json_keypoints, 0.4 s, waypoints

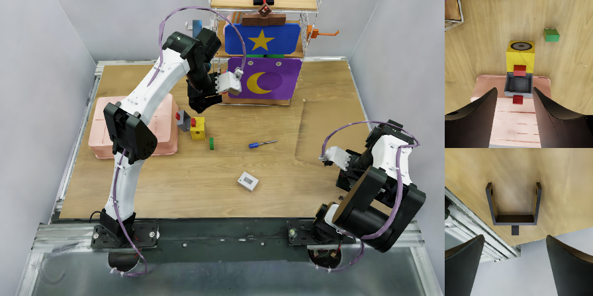R 129 -438 74, 0 0 -100, 90 -44 0, 81. L 381 60 181, 9 -24 -97, -100 -3 -8, 46. Camera -167 -19 861, 49 2 -87, -1 -100 -2
{"right": {"points": [128.5, -438.3, 194.1, 83.2, -415.4, 74.1, 174.1, -460.5, 74.0]}, "left": {"points": [370.4, 87.9, 297.3, 348.1, 58.5, 178.4, 414.1, 60.6, 184.0]}}

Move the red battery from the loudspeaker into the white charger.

{"right": {"points": [129.3, -437.6, 194.6, 83.6, -415.3, 74.6, 174.7, -460.2, 74.5]}, "left": {"points": [376.9, 96.1, 264.2, 345.9, 80.2, 144.7, 412.3, 81.2, 145.7]}}
